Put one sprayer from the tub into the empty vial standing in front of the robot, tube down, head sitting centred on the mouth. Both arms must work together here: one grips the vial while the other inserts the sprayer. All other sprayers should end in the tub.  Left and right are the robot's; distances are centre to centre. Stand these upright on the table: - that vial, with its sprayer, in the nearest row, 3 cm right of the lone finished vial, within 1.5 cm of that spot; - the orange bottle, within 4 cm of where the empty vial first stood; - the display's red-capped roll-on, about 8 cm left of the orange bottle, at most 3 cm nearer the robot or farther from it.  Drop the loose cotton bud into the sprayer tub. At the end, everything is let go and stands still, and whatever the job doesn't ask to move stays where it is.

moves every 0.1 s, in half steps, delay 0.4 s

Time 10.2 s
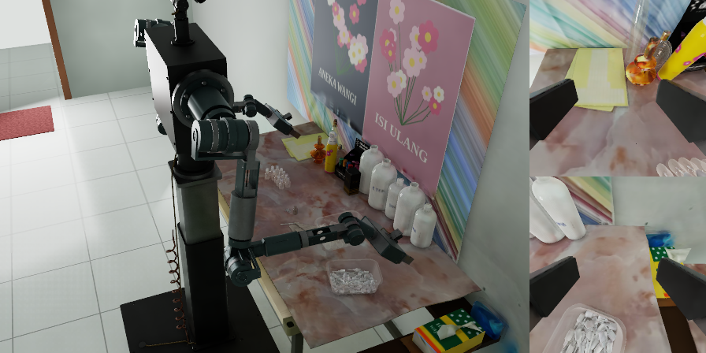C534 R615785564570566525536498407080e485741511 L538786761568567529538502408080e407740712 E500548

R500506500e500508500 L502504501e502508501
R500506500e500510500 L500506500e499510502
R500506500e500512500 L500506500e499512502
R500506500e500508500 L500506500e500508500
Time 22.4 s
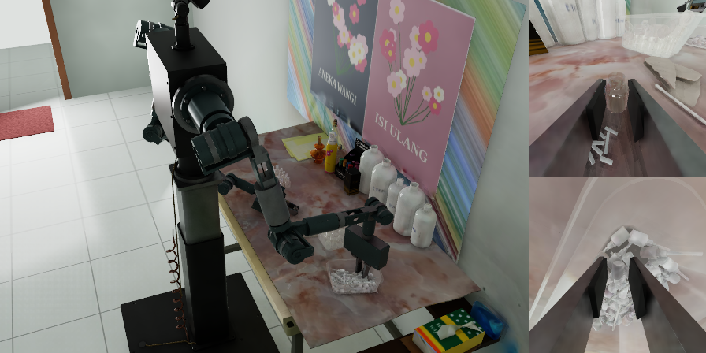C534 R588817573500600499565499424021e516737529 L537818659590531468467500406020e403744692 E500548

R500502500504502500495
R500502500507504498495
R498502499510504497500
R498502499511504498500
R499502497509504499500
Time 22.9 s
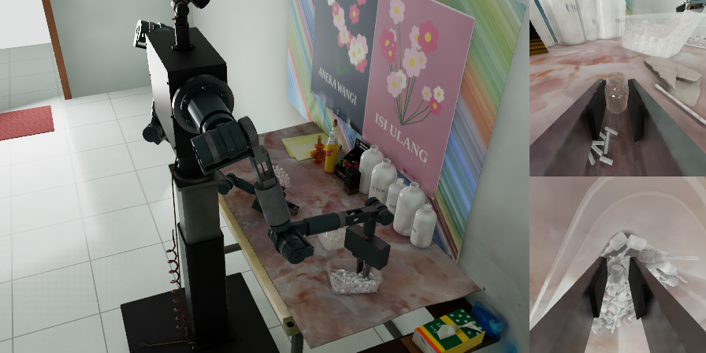C534 R588818574500600500565500424020e516737528 L537818659590531468467500406020e403744692 E500548

R501502498506504500500
R500504500
R500506500
R500506500
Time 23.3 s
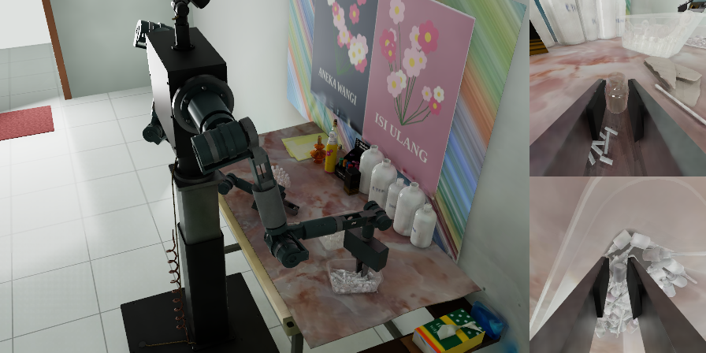C534 R587818574501600507563504422017e513738527 L537818659590531468467500406020e403744692 E500548

R500504500
R500500500
hold
hold
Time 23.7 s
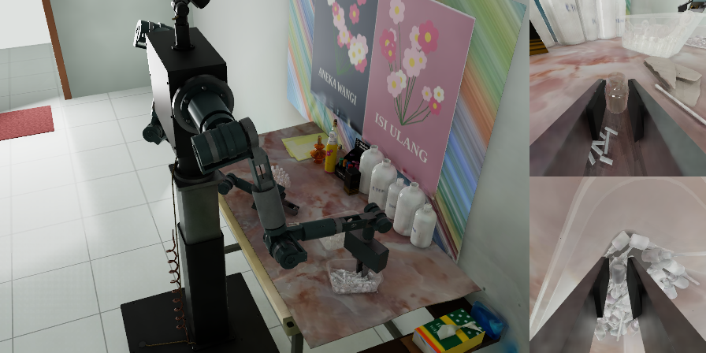C534 R587818574501600508561506421017e512739526 L537818659590531468467500406020e403744692 E500548

hold
R500502500500500500495
R500502500500500500495
R500500500500500500494
R500500500500500500495
R499500502500500500495
R499500502500500500495
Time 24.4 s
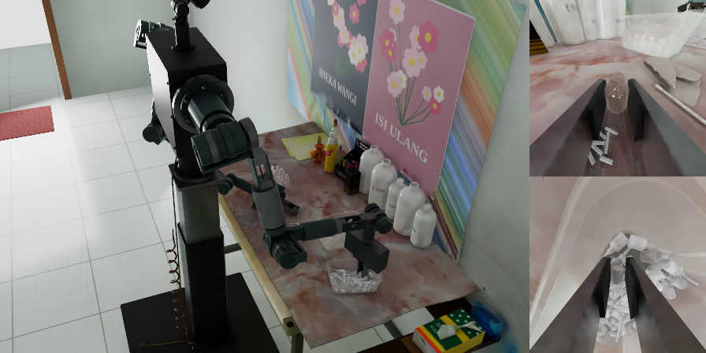C534 R588818574501600509561506421014e512739526 L537818659590531468467500406020e403744692 E500548

R500502500502500501495
R500490500502502501506
R500476500
R500460500
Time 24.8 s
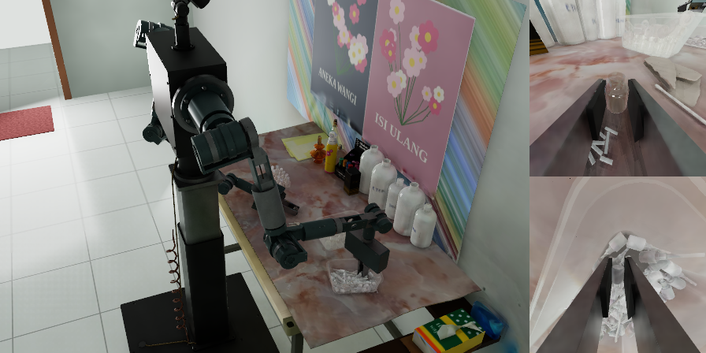C534 R588818574502600508561505421011e512739526 L537818659590531468467500406020e403744692 E500548

R502448501
R504446501
R504446501
R502460501
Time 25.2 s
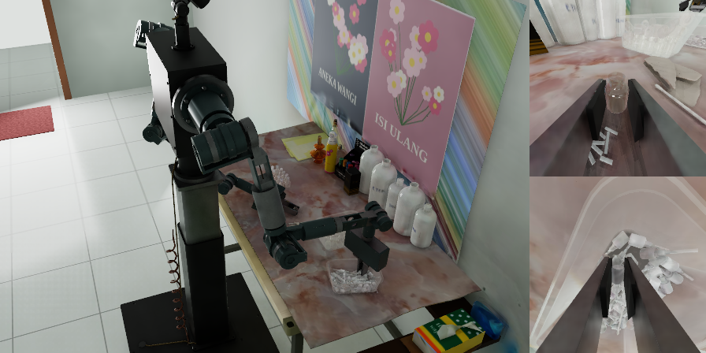C534 R587815574501600509561506421011e512739526 L537818659590531468467500406020e403744692 E500548

R502474501
R502486501
R502496501
hold
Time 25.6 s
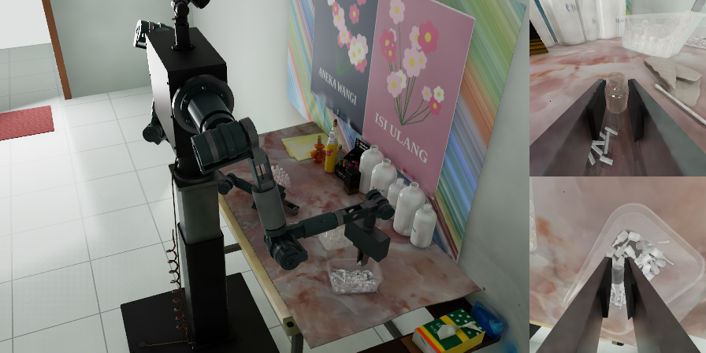C534 R587805574500600508561506421011e513739525 L537818659590531468467500406020e403744692 E500548

hold
R496490511506496496500 L500488500
R490478520511492494500 L500476500
R478464534521488491500 L500460500
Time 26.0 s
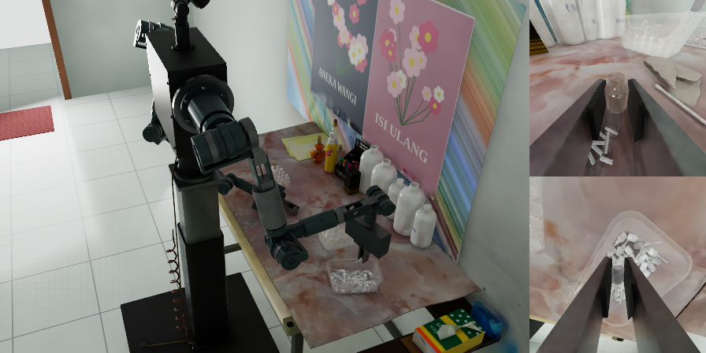C534 R587802574500600508561506421011e513738525 L537818659590531468467500406020e403744692 E500548

R469452548528484487500 L501448498
R460440560536478484500 L502446488
R455430573541474482500 L505448482
R448442574543474482500 L508446479
R446454573544474481500 L511448476
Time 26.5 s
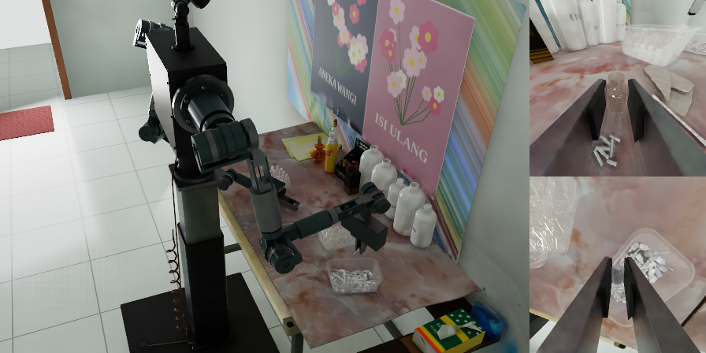C534 R584795581505598521567512427011e508740522 L537812660590531469467501406020e399744693 E500548

R444466577544474481500 L511450476
R440478578545474483500 L509450478
R438486577545474483500 L507462481
R438488577543474482500 L505474487
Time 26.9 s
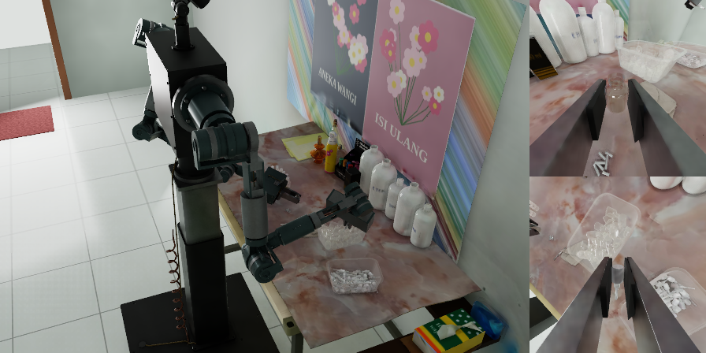C534 R574781597511584553583522448011e496743517 L538800656590532469467501406020e395743692 E500548

R437488579543474482500 L502488494
R439486581546474481500
R437486581545474483500
R439484579543474482500
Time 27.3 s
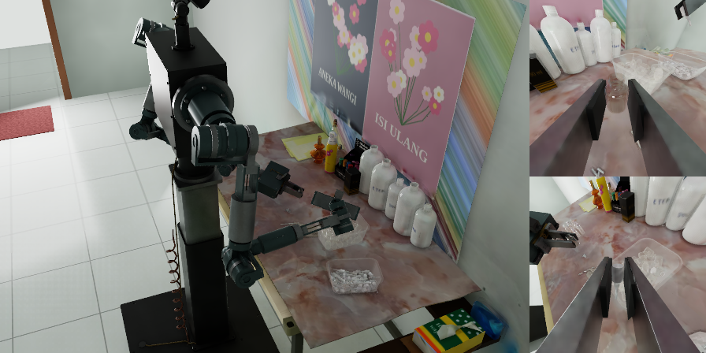C534 R563775614508558581594522474011e483744514 L540791652590531469467501406020e394742689 E500548

R445486575541476484500
R453486572538478485500
R466494566525488490500
R481504561508496497500
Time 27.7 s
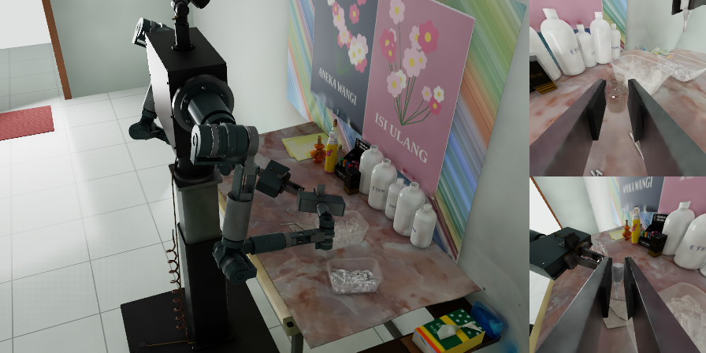C534 R549772632496527596599512501011e478744520 L540790651590531469467501406020e394742689 E500548

R488504547
R495502535
R498502516
hold
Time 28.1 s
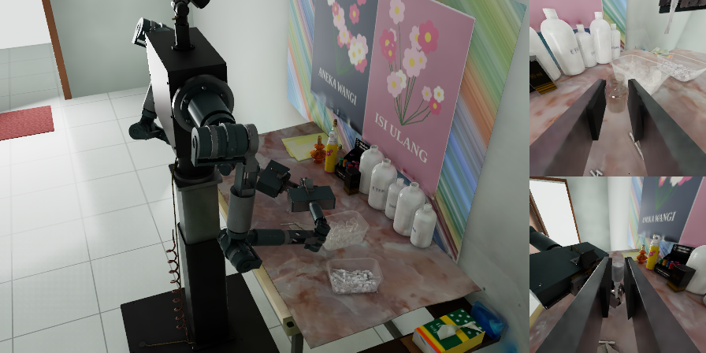C534 R539771647485506599599501515011e481743531 L540790651590531469467501406020e394742689 E500548

hold
hold
R501504503503500499500
R501506503505500498500
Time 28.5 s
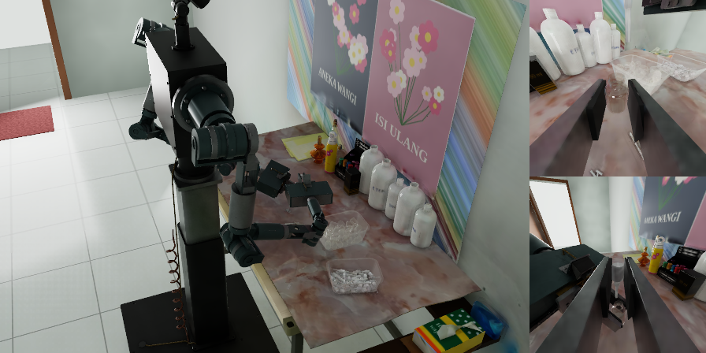C534 R538771653484505599599501516011e482742536 L540790651590531469467501406020e394742689 E500548

R501506503
R499508502504500500500
R499508502
R501508503504500500500e512502496
R501504503e512502492
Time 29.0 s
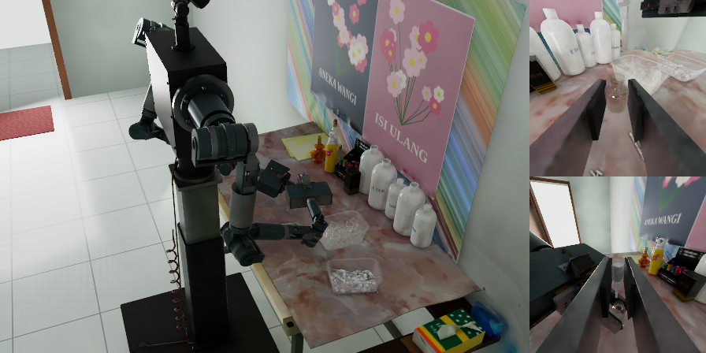C534 R538772653484503599599499516011e482742537 L540790651590531469467501406020e394742689 E500548

R499504502
R500508500501500498500
R499508502
R501508503503500499500
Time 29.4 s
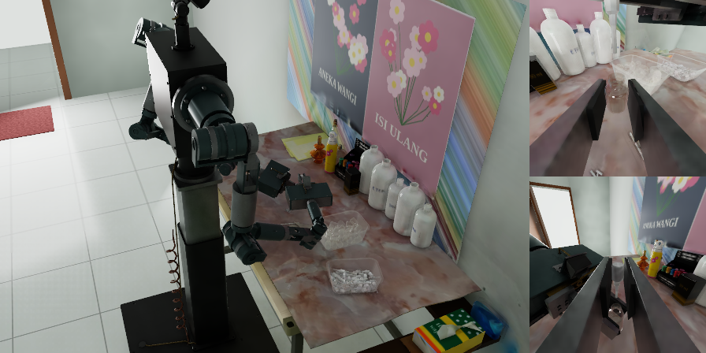C534 R538773654484499599599499516011e484742538 L540790651590531469467501406020e394742689 E500548

R502508501
R500506500
R500504500
R500508500
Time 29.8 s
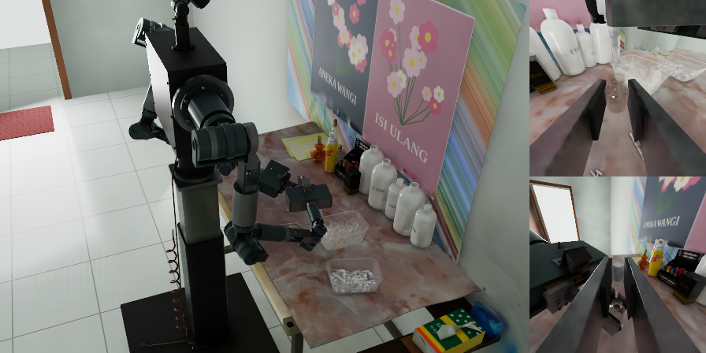C534 R538775654484499599599497516011e485742538 L540790651590531469467501406020e394742689 E500548

R500508500e512502492
R500508500e513502490
R497508501
R500508500
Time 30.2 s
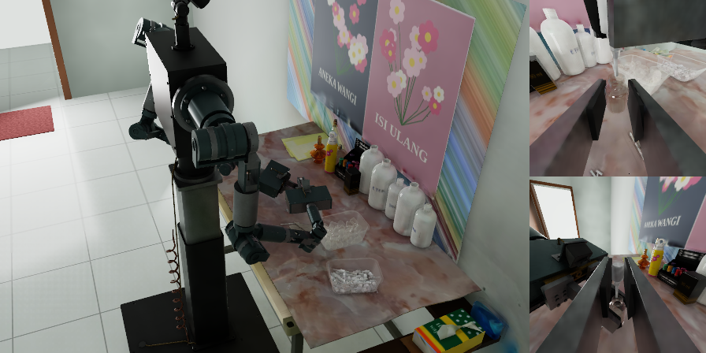C534 R538776654484499599599497516011e486742538 L540790651590531469467501406020e394742689 E500548

R500508500
R500508500
R500508500
R500506500
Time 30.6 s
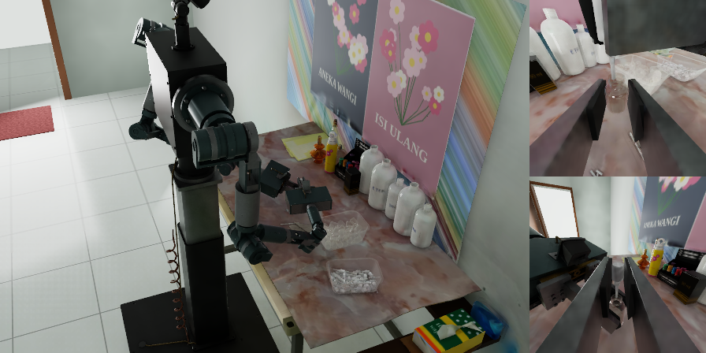C534 R538777654484498599599497516011e487742538 L540790651590531469467501406020e394742689 E500548

R500506500
R500508500
R500508500
R500508500
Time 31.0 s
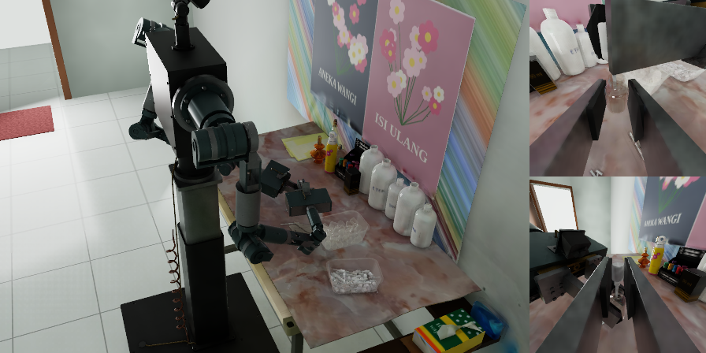C534 R538779654484499599599497516011e488742538 L540790651590531469467501406020e394742689 E500548

R500508500e513500494
R500508500e513500494
R500500500
R500500500
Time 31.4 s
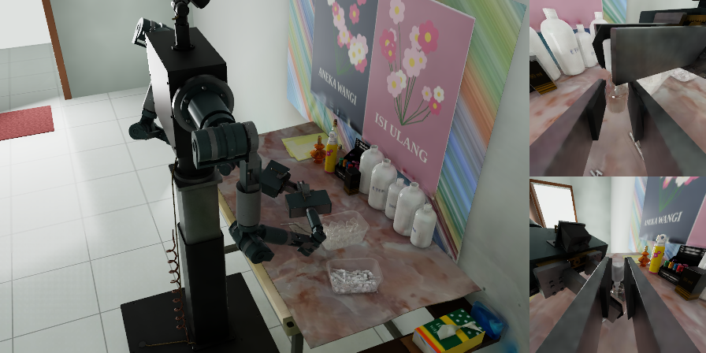C534 R538781654484499599599497516011e489742538 L540790651590531469467501406020e394742689 E500548

hold
hold
hold
hold
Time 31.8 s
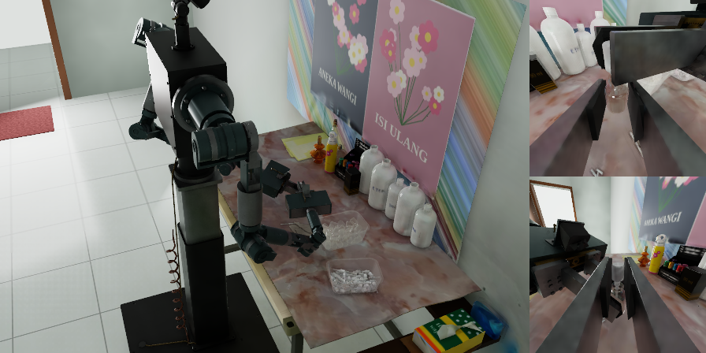C534 R538781654484498599599497516011e490742538 L540790652590532469467501406020e394742689 E500548

R500504500
R501508498
R503506499
R500506500
R500508500
R500508500
R500508500
R500500500
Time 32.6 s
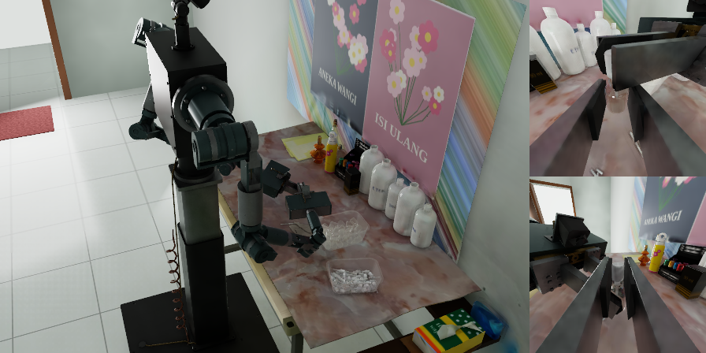C534 R538782654484498599599497516011e490742538 L540790651590532469467501406020e394742689 E500548

R500500500
hold
hold
hold
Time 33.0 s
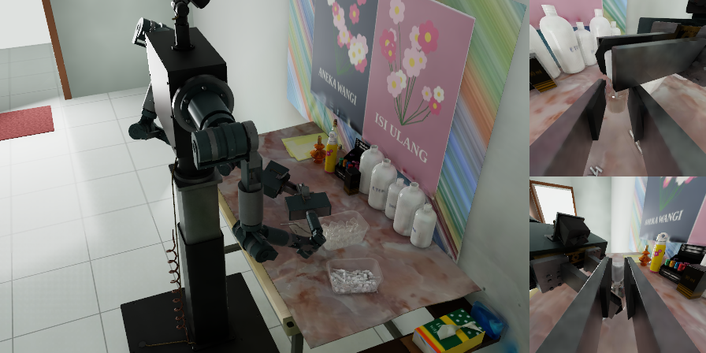C534 R538783654483498599599497517011e491742538 L540791651589532469467500406020e393742689 E500548

hold
R500502500500500500515
R500502500500500500515
hold
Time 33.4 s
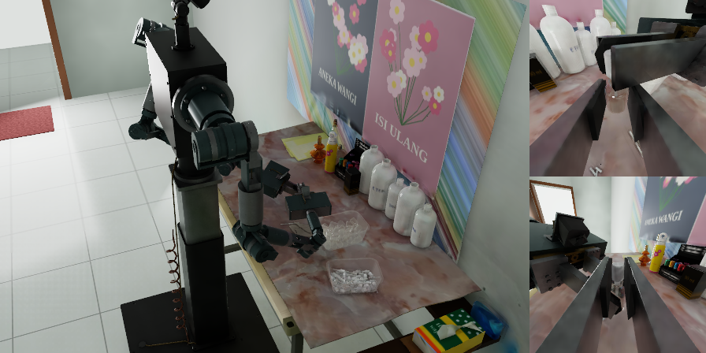C534 R538783654483498599599497517011e491742538 L540791651589532469467500406020e393742689 E500548

hold
hold
hold
R502496484
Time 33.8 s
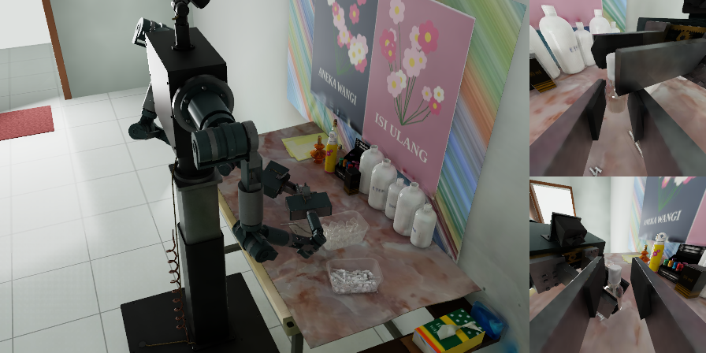C534 R539783654484498599599497516026e491742538 L540791651589532469467501406020e393742689 E500548

R506494468
R504496461499502502495
R501498458497502501495
R498504471491510507493 L494502510500492500500
R499510487483518515494 L488504521500484500500
R490518492475526520500 L474510535497472501500
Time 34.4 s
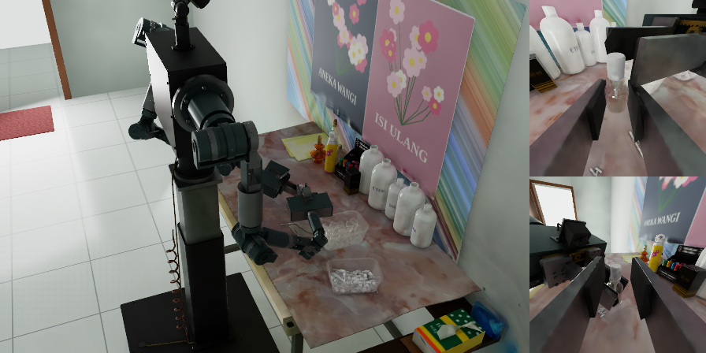C534 R539782650484498599599497516024e489742535 L540790651590532469467501406020e393742688 E500548

R485522494469534524500 L463514550497460501500
R481524495468536528500 L458516559496458499500
R484512496481520516500 L474514535499472502500
R488514498482520514500e456472502 L468512543501464503500e488474493
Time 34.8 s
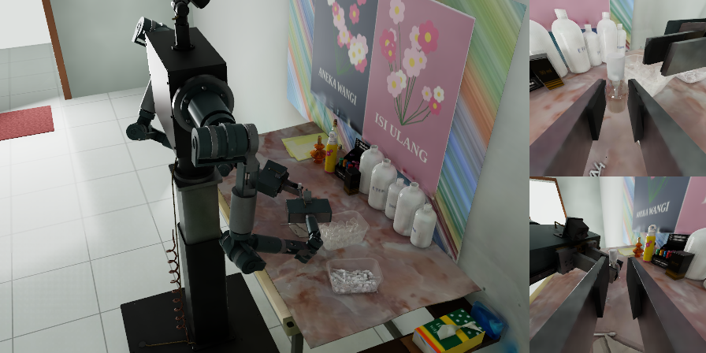C534 R540784644495508600600506505017e480743528 L539790655592531477475501403020e391739680 E500548

R486520497470534527500 L457514563501450503500
R482522495468538528500 L444524577499438504500
R480524497466536527500 L436528582498434506500
R484522498465538529500 L449520564499448504500
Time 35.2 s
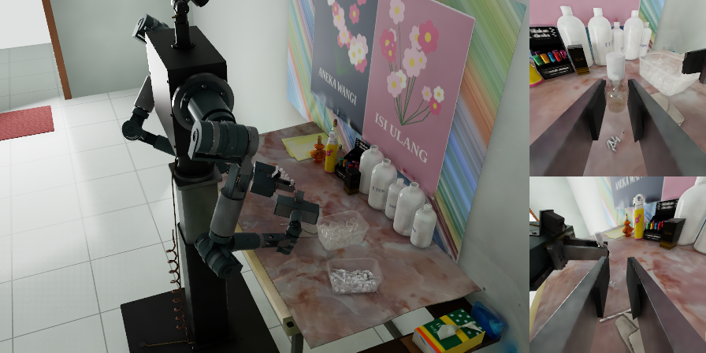C534 R537789643513529595596520481017e464740524 L533792664595530498497500400020e386730663 E500548

R486518497469542531500e419432627 L458512559499454502500
R486518499469540531500e464454582 L458512559500454500500e524518520
R489516502468538528500 L461514558500454500500e536522524
R487516501468538526500 L464512559500456500500
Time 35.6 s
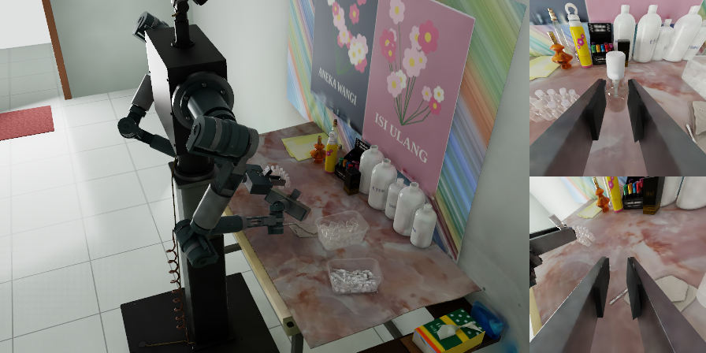C534 R533795643528557577582528449017e450734532 L522795680588531537539500408020e385729662 E500548

R487516501466538526500e569526516 L469524559500460500500
R486516503466536526500e593530521 L475536555500466500500e559524531
R492514503467534524500 L484548552501474498500e562524539
R494514504469534524500 L495554547501482498500
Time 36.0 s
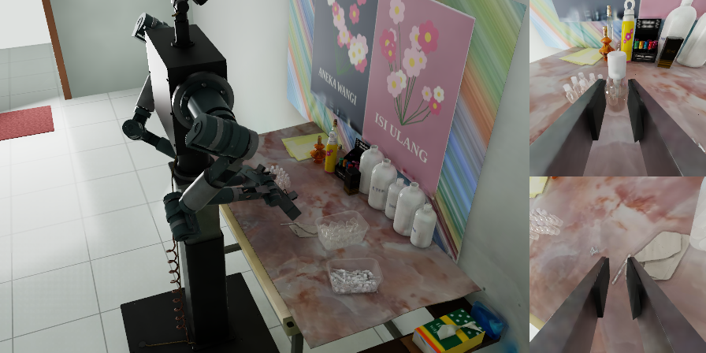C534 R529802640532582548554526420017e443726550 L512798694568531566570501428020e392732666 E500548

R496512505475528520500e613506535 L497542535502488501500
R502508505480522514500e601500528 L500526522502492501500e538514534
R500522511487512516500 L500512511e521514540
R494538515494502521500 L506500502
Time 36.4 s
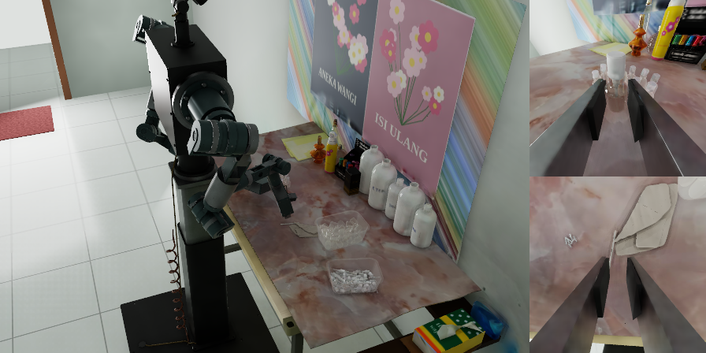C534 R526806639524595519528512405017e458730555 L507806704552531580584500446020e402736670 E500548

R496536511495502518500e562490517 L504498501
R499526515499500515500e560490512 Le506508530
R501512509500500506500 Le504508529
R504502501 L504496501
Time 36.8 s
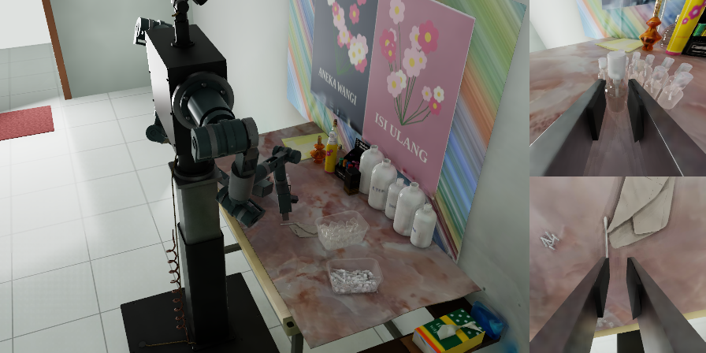C534 R523812640509600500510499400017e479730563 L506813710546531583588501452020e410739677 E500548

hold
hold
hold
hold
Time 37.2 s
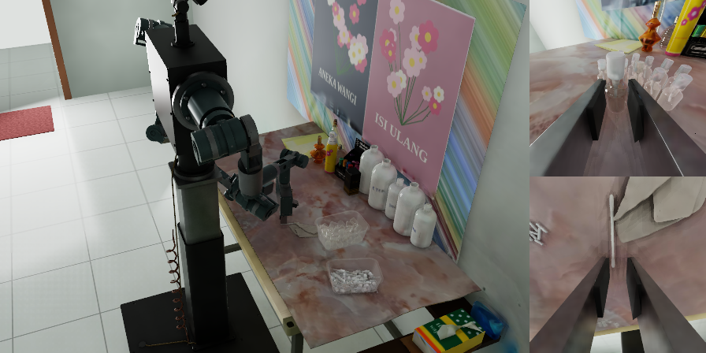C534 R522816642500600499509499400017e488728566 L506813710546530583587501451020e411740680 E500548

hold
hold
hold
hold
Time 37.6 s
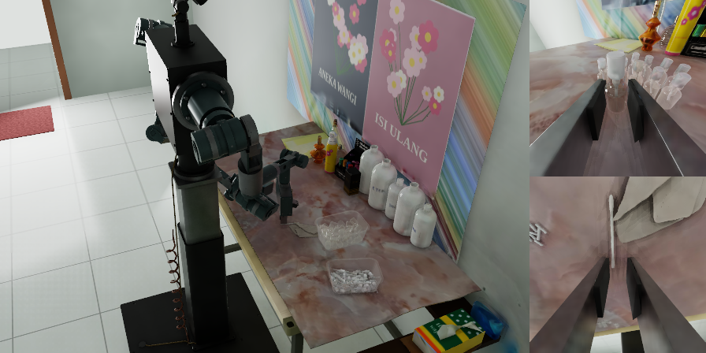C534 R522817642500600499509499400017e488728566 L506813709546531583588500452020e411740680 E500548

R502508507 L505506510
R502520511500498500500 L510512519
R499518508e534494500 L514512525
R499512504e537498493 L516514530e528508545
R504512500 L512512524e528508549
